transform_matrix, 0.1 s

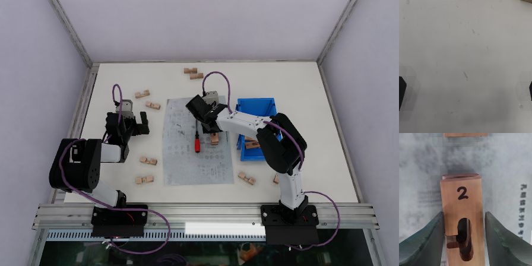R 349 -40 44, 59 -9 -80, 3 -99 13, 29. L 379 286 47, 92 -6 -38, -5 -100 4, 87. Camera -173 1 948, 48 2 -88, 1 -100 -2
right matrix: 0.807 0.033 0.590 0.349 0.106 -0.990 -0.089 -0.040 0.581 0.134 -0.803 0.044; gripper: 0.029
left matrix: 0.384 -0.051 0.922 0.379 0.017 -0.998 -0.062 0.286 0.923 0.039 -0.382 0.047; gripper: 0.087

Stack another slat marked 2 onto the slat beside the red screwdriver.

right matrix: 0.807 0.031 0.590 0.349 0.104 -0.990 -0.090 -0.040 0.582 0.134 -0.802 0.045; gripper: 0.000
left matrix: 0.383 -0.051 0.922 0.379 0.017 -0.998 -0.063 0.286 0.923 0.040 -0.382 0.047
